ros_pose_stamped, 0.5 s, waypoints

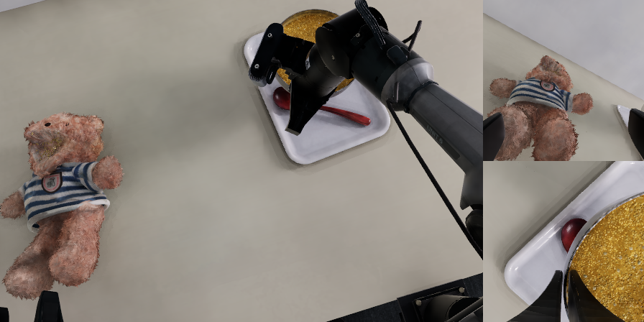R 387 -175 115, 13 8 -99, 78 -62 6, 4. L 177 260 192, 96 -17 -25, 0 -83 56, 99. Camera 153 -9 798, 22 -7 -97, -27 -96 1
right_pose: {position: {x: 0.3872, y: -0.1753, z: 0.1145}, orientation: {x: -0.897, y: -0.434, z: -0.078, w: 0.007}}
right_gripper: {position: 0.0039}
left_pose: {position: {x: 0.1766, y: 0.2601, z: 0.1920}, orientation: {x: 0.770, y: 0.172, z: 0.567, w: 0.235}}
left_gripper: {position: 0.0994}

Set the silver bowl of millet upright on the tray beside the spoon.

right_pose: {position: {x: 0.4285, y: -0.2059, z: 0.0817}, orientation: {x: -0.899, y: -0.431, z: -0.073, w: 0.018}}
right_gripper: {position: 0.0000}
left_pose: {position: {x: 0.1767, y: 0.2601, z: 0.1921}, orientation: {x: 0.770, y: 0.172, z: 0.568, w: 0.235}}
